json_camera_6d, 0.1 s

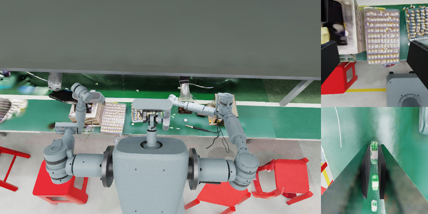R 41 153 1479, -3 52 86, 10 -85 52, 8. L -409 -27 1205, -1 22 98, 100 6 -1, 88. Camera 1359, 2 -52 -85
{"right": {"position": [0.041, 0.153, 1.479], "rotation": [-0.995, -0.096, 0.027, 0.096, -0.850, 0.517], "gripper": 0.008}, "left": {"position": [-0.409, -0.027, 1.205], "rotation": [0.058, -0.974, 0.217, 0.998, 0.058, -0.006], "gripper": 0.088}}

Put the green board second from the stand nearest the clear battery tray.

{"right": {"position": [0.041, 0.155, 1.481], "rotation": [-0.995, -0.096, 0.023, 0.094, -0.850, 0.518], "gripper": 0.008}, "left": {"position": [-0.410, -0.026, 1.206], "rotation": [0.058, -0.975, 0.216, 0.998, 0.058, -0.006], "gripper": 0.088}}
